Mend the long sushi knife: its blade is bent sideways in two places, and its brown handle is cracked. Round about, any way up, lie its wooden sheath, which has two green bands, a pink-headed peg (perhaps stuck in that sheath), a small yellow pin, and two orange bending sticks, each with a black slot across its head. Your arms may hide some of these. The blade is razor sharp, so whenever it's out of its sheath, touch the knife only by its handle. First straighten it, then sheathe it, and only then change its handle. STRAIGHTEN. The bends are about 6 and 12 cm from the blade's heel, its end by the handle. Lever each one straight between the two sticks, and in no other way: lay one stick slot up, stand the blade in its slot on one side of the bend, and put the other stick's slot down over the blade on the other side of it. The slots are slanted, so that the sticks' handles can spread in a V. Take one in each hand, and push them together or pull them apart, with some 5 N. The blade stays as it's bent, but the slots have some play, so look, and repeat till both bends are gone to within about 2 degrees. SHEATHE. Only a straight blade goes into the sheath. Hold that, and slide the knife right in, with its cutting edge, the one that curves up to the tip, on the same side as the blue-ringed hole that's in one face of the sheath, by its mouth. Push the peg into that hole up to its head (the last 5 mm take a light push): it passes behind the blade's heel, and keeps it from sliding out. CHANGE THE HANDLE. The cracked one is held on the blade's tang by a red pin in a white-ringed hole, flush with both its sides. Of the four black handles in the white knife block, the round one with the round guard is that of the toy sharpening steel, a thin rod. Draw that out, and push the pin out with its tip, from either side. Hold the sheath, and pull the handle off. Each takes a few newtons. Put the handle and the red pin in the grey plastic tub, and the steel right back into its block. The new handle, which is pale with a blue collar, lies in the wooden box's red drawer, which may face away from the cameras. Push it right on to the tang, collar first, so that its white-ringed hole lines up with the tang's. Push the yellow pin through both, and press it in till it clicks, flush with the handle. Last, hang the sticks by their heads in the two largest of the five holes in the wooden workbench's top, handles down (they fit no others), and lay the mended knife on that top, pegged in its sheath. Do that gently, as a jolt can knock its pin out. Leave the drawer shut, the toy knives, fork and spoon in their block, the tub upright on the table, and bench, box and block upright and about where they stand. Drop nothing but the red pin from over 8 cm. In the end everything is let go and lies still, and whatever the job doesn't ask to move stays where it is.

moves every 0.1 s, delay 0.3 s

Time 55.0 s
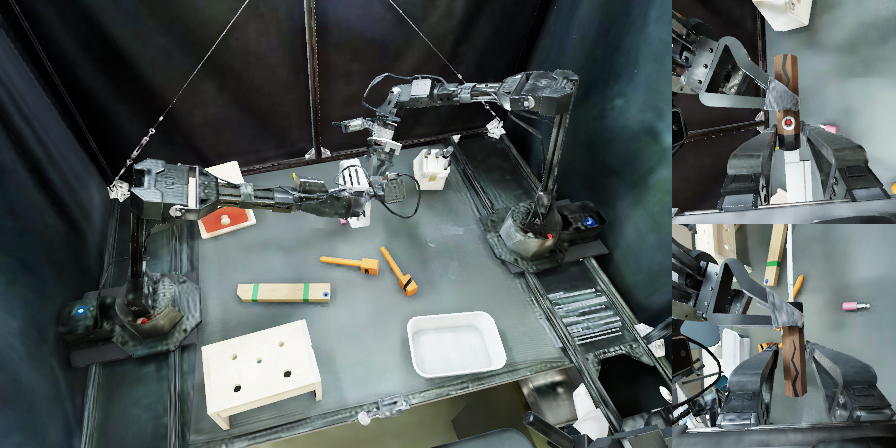C552 R520690421471569433477563574027 L516687421522559578521575437025

R500500500500500500485
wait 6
L500500500500500500516
L500501500500500500516
L501500500500500500512
hold
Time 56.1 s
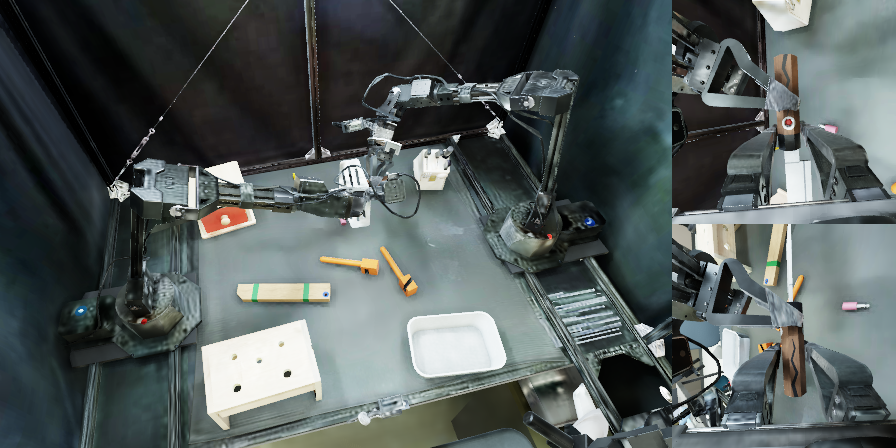C552 R520690421471569433477563574024 L516687421522559578521575437026

hold
hold
hold
hold
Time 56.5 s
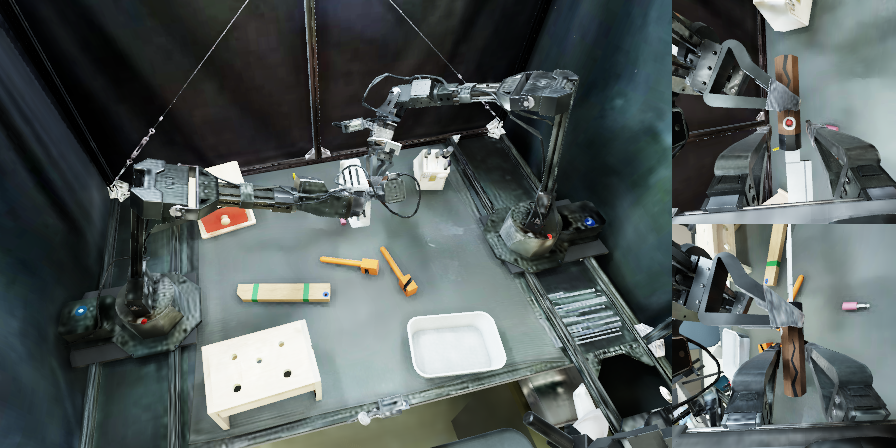C552 R520690421471569433477563574024 L516686421522559578521575437039

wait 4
L499502500
L499491488
L499481477
L500475471499501500500
L497471469492506499500
L491469472485509499500
L485477477480510499500
L483488481479510499500
